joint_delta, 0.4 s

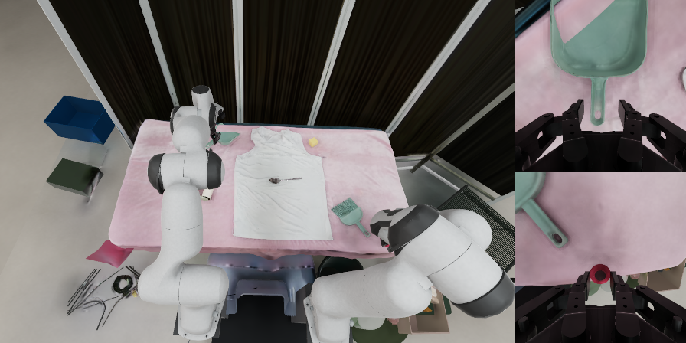R joints 4 -2 -54 -164 -11 163 -82, 237 -514 60, -2 -2 -100, -5 -100 2, 26. L joints 2 47 4 -80 -4 126 -5, 724 311 72, -2 0 -100, -55 -83 1, 45. Camera -89 50 1164, 50 1 -86, 6 -100 2

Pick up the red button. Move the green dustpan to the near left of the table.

R500500500500500500500474 L500520501502498528498500
